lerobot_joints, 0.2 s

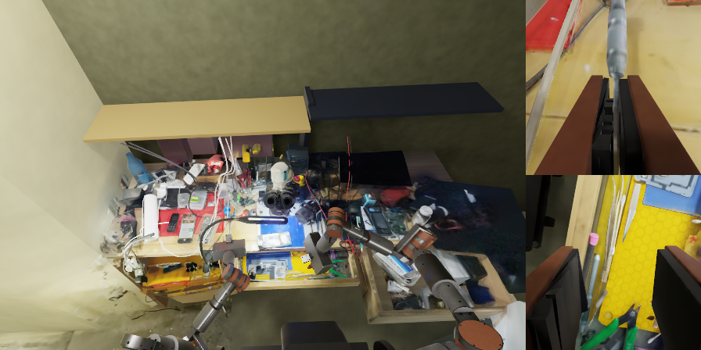R joints -32 73 38 -94 63 103 -31, 389 -105 108, 0 21 -98, 97 24 5, 27. L joints -93 -101 126 -110 45 82 -45, 539 249 54, 77 8 -63, 11 -99 0, 3. Camera -44 72 1226, 64 1 -77, -3 -100 -3
{"right_j1.pos": -31.6, "right_j2.pos": 72.9, "right_j3.pos": 38.3, "right_j4.pos": -93.8, "right_j5.pos": 62.7, "right_j6.pos": 102.9, "right_j7.pos": -31.4, "right_grip.pos": 38, "left_j1.pos": -92.8, "left_j2.pos": -101.2, "left_j3.pos": 126.1, "left_j4.pos": -110.0, "left_j5.pos": 45.1, "left_j6.pos": 82.2, "left_j7.pos": -45.0, "left_grip.pos": 4}

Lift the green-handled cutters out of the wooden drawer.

{"right_j1.pos": -39.3, "right_j2.pos": 70.6, "right_j3.pos": 44.3, "right_j4.pos": -97.7, "right_j5.pos": 58.0, "right_j6.pos": 103.0, "right_j7.pos": -25.8, "right_grip.pos": 39, "left_j1.pos": -92.8, "left_j2.pos": -101.2, "left_j3.pos": 126.1, "left_j4.pos": -110.0, "left_j5.pos": 45.1, "left_j6.pos": 82.2, "left_j7.pos": -45.1, "left_grip.pos": 0}
